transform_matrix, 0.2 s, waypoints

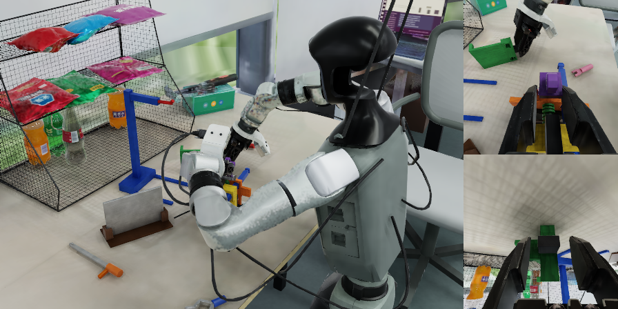R 399 -155 38, 41 29 -86, -56 83 1, 44. L 284 6 131, 17 -85 -50, -98 -20 1, 24. Camera -261 819 710, 48 -73 -49, -84 -55 0
right matrix: -0.722 -0.556 0.412 0.399 -0.476 0.831 0.287 -0.155 -0.502 0.012 -0.865 0.038; gripper: 0.044
left matrix: 0.107 -0.980 0.166 0.284 -0.487 -0.197 -0.851 0.006 0.867 0.011 -0.499 0.131; gripper: 0.024

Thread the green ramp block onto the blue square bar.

right matrix: -0.722 -0.551 0.417 0.403 -0.475 0.834 0.281 -0.154 -0.503 0.005 -0.864 0.031
left matrix: 0.118 -0.979 0.166 0.283 -0.497 -0.203 -0.844 0.009 0.860 0.017 -0.511 0.121; gripper: 0.000
